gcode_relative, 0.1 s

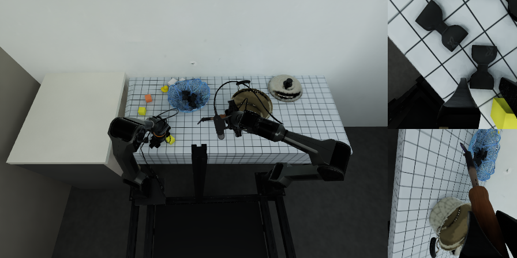R 227 -98 277, 57 16 -81, 78 21 59, 30. L 248 234 18, 14 16 -98, 77 -64 1, 50. Camera -197 43 1008, 46 1 -89, -3 -100 -2

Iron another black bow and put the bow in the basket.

T1 G91 G1 X0.0 Y0.0 Z0.0 A0.0 B0.0 C0.0 S0.0
T2 G91 G1 X-0.4 Y0.2 Z-0.6 A0.0 B0.0 C0.0 S46.4
